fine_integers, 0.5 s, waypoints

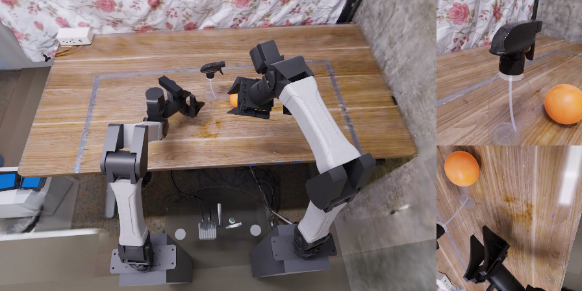R 382 -45 258, 34 31 -89, -94 11 -33, 56. L 550 68 65, 66 -74 -15, -73 -68 7, 74. Camera -82 22 873, 47 -3 -88, -7 -100 0
38161,-4529,25804,-18322,19332,-176,5632,55020,6768,6529,18786,-7569,15659,7400

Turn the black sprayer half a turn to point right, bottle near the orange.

38160,-4527,25810,-18322,19330,-176,5584,55180,7045,10361,18090,-7809,16752,7400
